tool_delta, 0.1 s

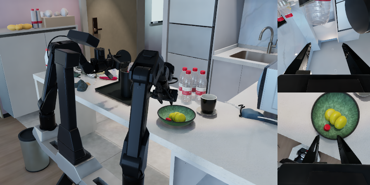R 135 499 1069, 23 79 57, 93 0 -37, 43. L -92 377 1428, 73 -1 68, -65 -28 70, 81. Camera 644, 0 38 92, 100 0 0

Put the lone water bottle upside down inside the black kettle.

R500500500500500500501 L501499499500501500501
